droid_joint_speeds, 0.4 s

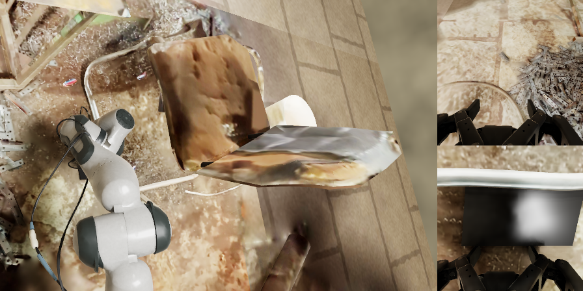R joints 17 48 -35 -105 41 139 51, 604 -600 -1, -1 0 -100, -100 6 1, 89. L joints 8 -64 3 -162 -1 127 10, 349 475 404, 49 2 -87, 1 -100 -2, 89. Camera 324 166 1376, 10 -74 -67, -26 -67 70

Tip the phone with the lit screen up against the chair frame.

[-0.04, -0.05, 0.06, -0.07, 0.02, 0.10, -0.29, 0.00, 0.00, 0.00, 0.00, 0.00, 0.00, 0.00, 0.00, 0.00]
